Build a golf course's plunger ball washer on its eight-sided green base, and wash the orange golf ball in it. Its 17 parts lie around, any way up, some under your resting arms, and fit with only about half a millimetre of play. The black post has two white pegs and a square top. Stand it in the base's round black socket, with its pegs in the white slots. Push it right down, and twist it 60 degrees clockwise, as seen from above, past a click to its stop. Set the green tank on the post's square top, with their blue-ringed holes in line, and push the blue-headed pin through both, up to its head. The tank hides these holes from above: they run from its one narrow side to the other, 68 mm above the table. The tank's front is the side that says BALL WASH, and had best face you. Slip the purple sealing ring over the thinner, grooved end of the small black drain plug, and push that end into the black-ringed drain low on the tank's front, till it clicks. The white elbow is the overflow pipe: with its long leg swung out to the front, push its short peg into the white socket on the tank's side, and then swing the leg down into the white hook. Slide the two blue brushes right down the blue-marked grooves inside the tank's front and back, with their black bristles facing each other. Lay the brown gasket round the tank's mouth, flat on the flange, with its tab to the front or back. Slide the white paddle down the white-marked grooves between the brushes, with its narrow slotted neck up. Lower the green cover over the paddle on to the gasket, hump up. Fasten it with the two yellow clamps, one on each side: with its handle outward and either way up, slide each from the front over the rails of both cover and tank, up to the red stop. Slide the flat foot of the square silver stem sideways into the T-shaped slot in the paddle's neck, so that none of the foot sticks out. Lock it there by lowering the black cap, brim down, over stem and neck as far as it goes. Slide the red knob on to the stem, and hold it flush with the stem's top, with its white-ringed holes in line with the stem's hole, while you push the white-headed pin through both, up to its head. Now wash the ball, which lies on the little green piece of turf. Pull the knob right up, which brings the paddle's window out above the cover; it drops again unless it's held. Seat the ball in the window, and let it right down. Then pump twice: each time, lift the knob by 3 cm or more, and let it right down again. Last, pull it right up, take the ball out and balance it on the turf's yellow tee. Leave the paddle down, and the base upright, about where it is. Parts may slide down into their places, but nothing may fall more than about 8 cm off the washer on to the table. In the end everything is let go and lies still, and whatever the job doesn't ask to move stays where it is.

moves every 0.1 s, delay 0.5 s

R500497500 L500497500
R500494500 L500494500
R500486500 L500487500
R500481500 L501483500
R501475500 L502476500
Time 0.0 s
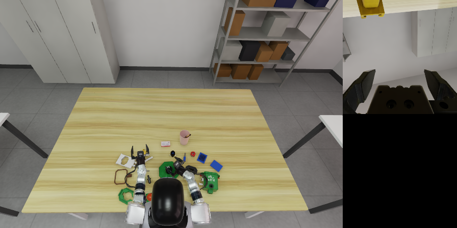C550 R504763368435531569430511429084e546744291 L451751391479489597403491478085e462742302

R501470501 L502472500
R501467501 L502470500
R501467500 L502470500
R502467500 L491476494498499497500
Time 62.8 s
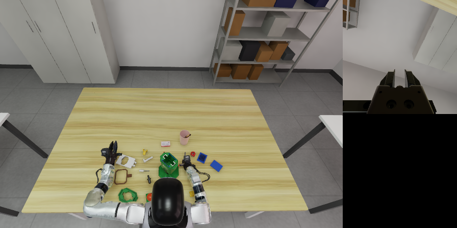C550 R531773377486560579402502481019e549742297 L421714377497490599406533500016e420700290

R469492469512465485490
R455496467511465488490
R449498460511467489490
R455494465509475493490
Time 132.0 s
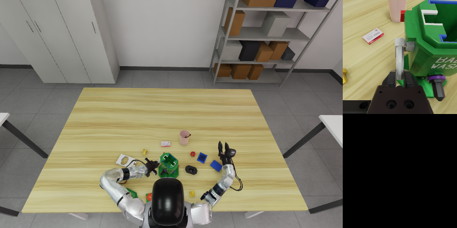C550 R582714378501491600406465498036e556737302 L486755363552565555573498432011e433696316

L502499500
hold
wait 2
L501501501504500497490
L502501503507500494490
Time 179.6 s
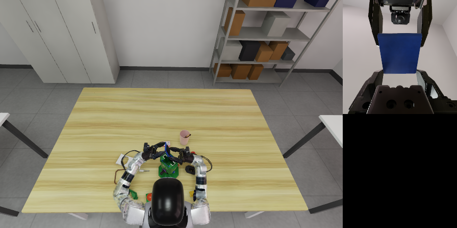C550 R501705355409459507500482402055e546737308 L497694357581443515498522597055e440728310

hold
R500500500500500499514
R500500500500500499512
R500500500500500500510
hold
L499499501
hold
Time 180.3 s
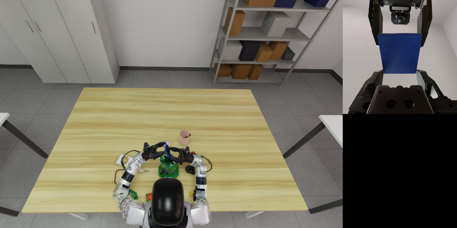C550 R501705355409459508500482402055e546737308 L497693357581443514498523597055e440728310

hold
hold
hold
hold
R503502499
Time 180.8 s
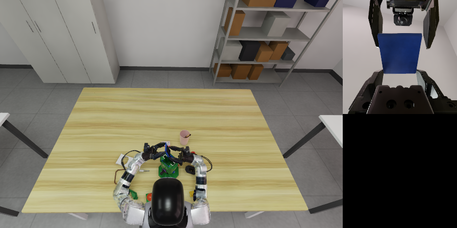C550 R501705355409459508499482402065e546737308 L498694356581443513500523597055e440728310

R506503499
R512505499
R517507500
R523510501
R526510500
R532512510496510498500e521498489 L501503501499499501490
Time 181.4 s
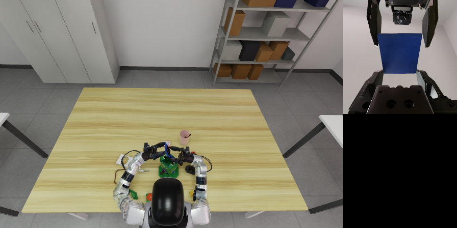C550 R501705355409459508500482402065e546737308 L498693356581443513499522597055e440728310

R535512519492519496500e521499486 L502506500
R545510529491530494500 L503516500498496505490
R551507534491535495500 L505524499497494508490
R561502536493539495500 L503532498500485516490
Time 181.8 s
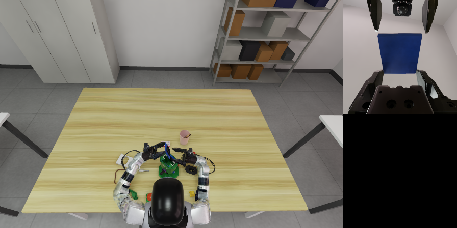C550 R506708354409460507500482402065e549737306 L498693356581443514499522597055e440728310

R565499534493539495500 L500534497505478521490
R568496530494539496500 L497528494512473524490
R570494527495539497500 L498518491517473522490
R572494522495539498500 L501513489516472518490
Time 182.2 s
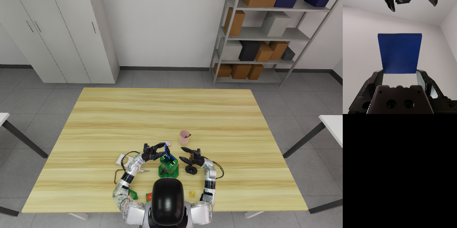C550 R519713361412467533475474407065e555737302 L497696356582445518495525597055e439728308

R574496518494539498500 L504512489514472514490
R575499511492538498500 L505513491507475508490
R575503507491537499500 L505514494501477503490
R562504502492530499500 L504511496498483500490
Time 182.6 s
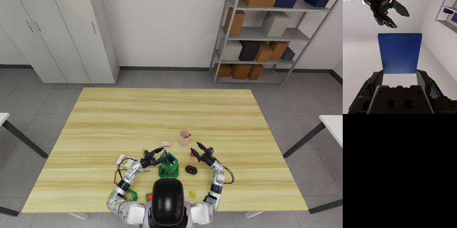C550 R541713373434475571436469430065e559737299 L496709356585465539465515592055e434729299

R548505499493524499500 L503510498497489500490
R532503497495515499500 L502507498498495500490
R521501497496510498500 L502505498
R512500498498506498500 L503504498
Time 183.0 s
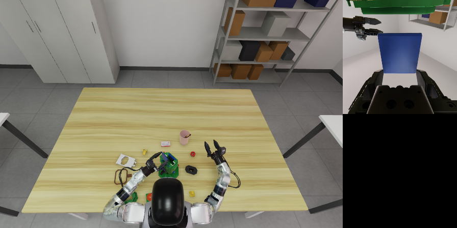C550 R565713379471483594412466467065e560736298 L496714353574472562435498576055e432731291

R507499498499503498500 L503503498
R505498499 L503503498
R504498499 L502503498
R504499499 L502502499
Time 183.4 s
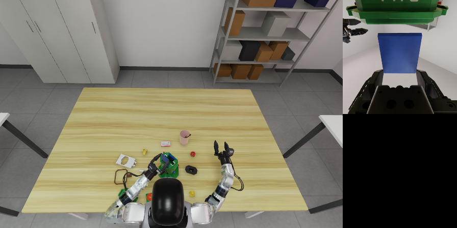C550 R579715379496491599407464493065e560736298 L497716353564473571426500567055e434734288

R504499499 L501501499
R503499499
R502500499
hold
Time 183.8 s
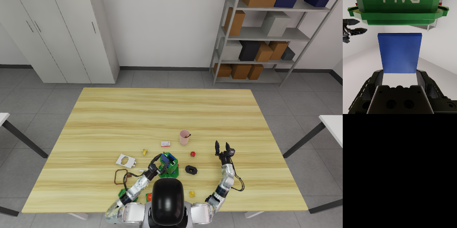C550 R581715379498492600406465495065e561736298 L497716353564473572426500567055e435734288

hold
hold
hold
hold
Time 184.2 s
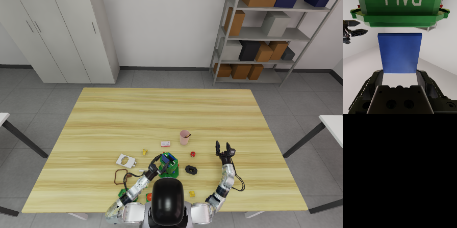C550 R582714379499492600406466496065e561736298 L497717353564473572426500567055e435734288

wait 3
L500502500499499501490
L501505500498498502490
L501505500498498502490
L500503500
L500503500
L500505501
L500506501
L500507501
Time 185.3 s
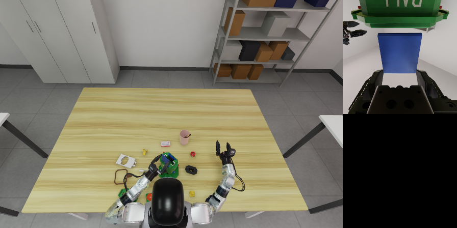C550 R582714378499492600406466496065e561736298 L497717353564474573425500566055e435734288

L500506500
L500507500
L500508500
L501509500
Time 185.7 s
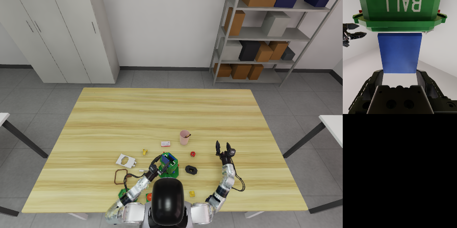C550 R582714378499492600406466496065e561736298 L497718353563476574424500565055e435735287

L501509500
L501510500
L500510500
L500510500
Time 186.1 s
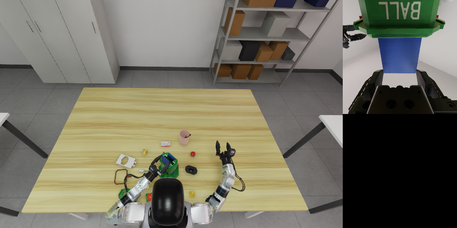C550 R582714378499492600406466496065e561736298 L497720353563475574424500565055e435735287

L501508500
L501509500
L501510500
L500509500
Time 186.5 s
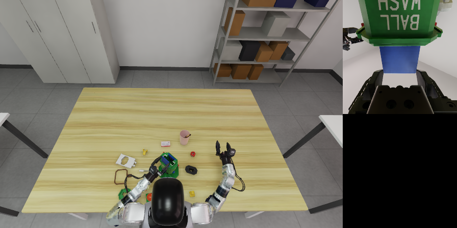C550 R582714378499492600406466496065e561736298 L497723353563475574424500565055e436736286

L500510500
L500511500
L501511501
L501511501
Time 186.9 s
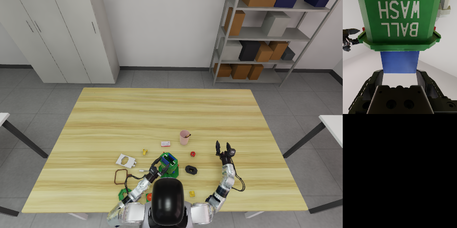C550 R582714378499492600406466496065e561736298 L497725353563475573424500565055e437737285

L500511500
L500509500
L500510500
L501512500
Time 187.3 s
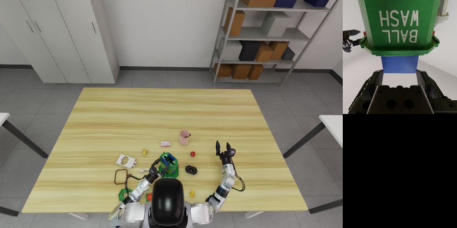C550 R582714378499492600406466496065e561736298 L497727353563474573424500565055e438737285

L500510500
L501507500
L501504500
L501504500
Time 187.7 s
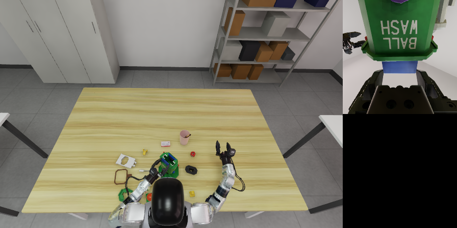C550 R582714378499492600406466496065e561736298 L497729353563474573424500565055e438738284

L500503500
L500503500
L500503500
L500503500
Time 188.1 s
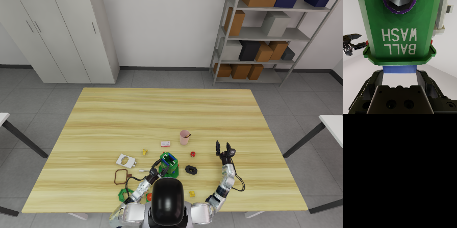C550 R582714378499492600406466496065e561736298 L497731353563475573424500565055e439739284

L500502500
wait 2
L500501500500500500514
L500501500500500500508
L500500500500500500506
L501497500
L501497499
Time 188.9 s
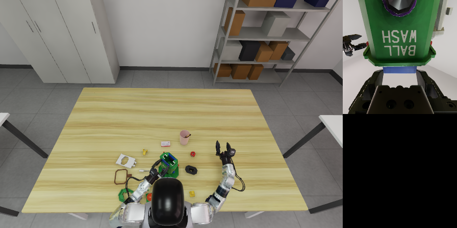C550 R582714378499492600406466496065e561736298 L497732353563475573424500565055e439739284

L500497500
L500497500
L500498500
hold
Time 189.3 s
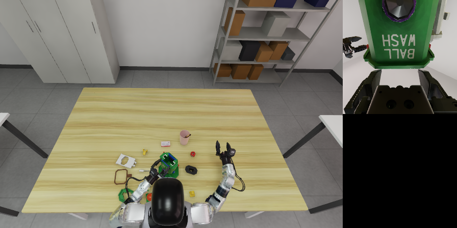C550 R582714378499492600406466496065e561736298 L497733353563477574424500565063e439739284

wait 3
L498500498
L496501496
L492503491
L488505487
L488504482503504506467
L491501479507509511467
L497503477511516520480
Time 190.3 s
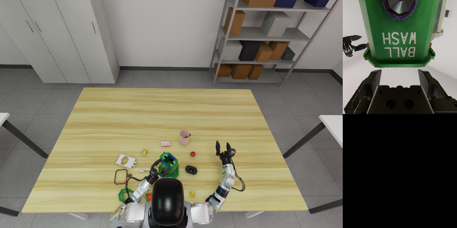C550 R582714378499492600406466496065e561736298 L497732353563475573424500565063e439738283

L502506475513520525500
L503513476511522530500
L503517476509523531500
L498524479506522533500
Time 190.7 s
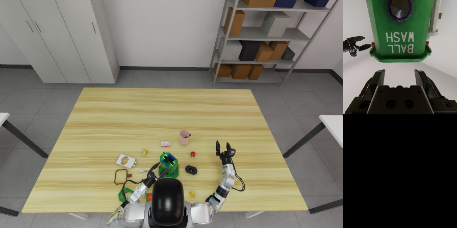C550 R582714378499492600406466496065e561736298 L494734348566477571426496568042e436736280

L494529481504521534500
L487534485501518535500
L482537488499516537500
L473538493496512538500
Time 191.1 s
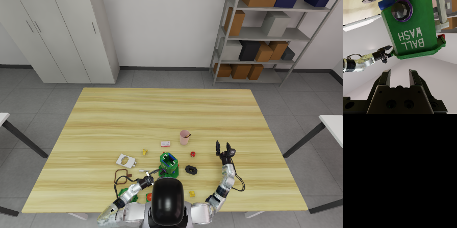C550 R582714378499492600406466496065e561736298 L494736339587493549452466581031e428727282

L466538498495509540500
L457535504493504540500
L451531508492500541500
L444524513491493541500
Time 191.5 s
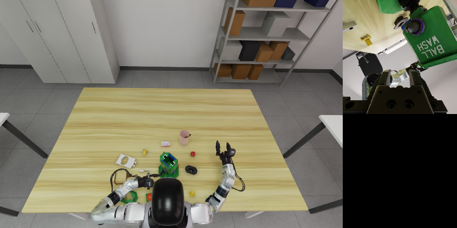C550 R582714378499492600406466496065e561736298 L492746333592528526492449586031e423718286

L440519516491487540500
L438511518491480537500
L438505518491475535500
L444500517492470531500
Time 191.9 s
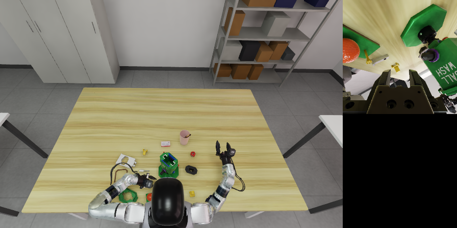C550 R582714378499492600406466496065e561736298 L480757332572569512525458587031e422711291

L450497516493467528500
L458499516494465526500
L463501515495464526500
L471513515495472528500
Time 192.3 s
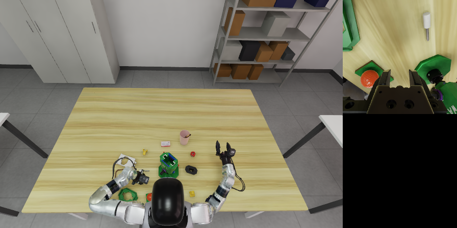C550 R582714378499492600406466496065e561736298 L462762337532594511528480594031e423708296

L475521516495480531500
L480527514494493529500
L481525512495501525500e531505526
L485519508495505517500e521501517
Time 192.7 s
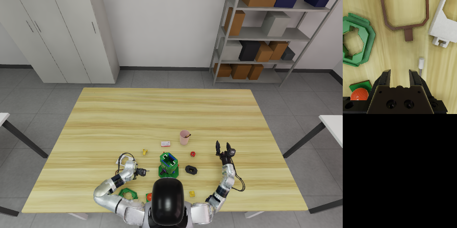C550 R582714378499492600406466496065e561736298 L448761343498600508500492600031e426708305

L490513504496504511500
L492507501498501506500
L495500503
L496498504
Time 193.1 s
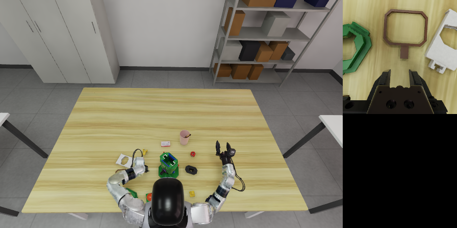C550 R582714378499492600406466496065e561736298 L444768348466594499487496599031e437712317

L497497504
L498497504
L498497504
L498497504
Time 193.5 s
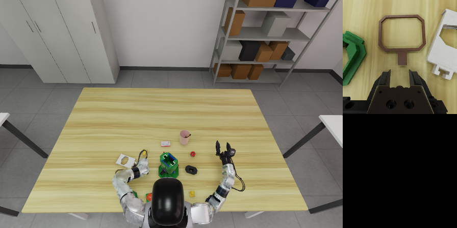C550 R582714378499492600406466496065e561736298 L442773348455589496493501600031e442713321

L499498502
hold
hold
hold
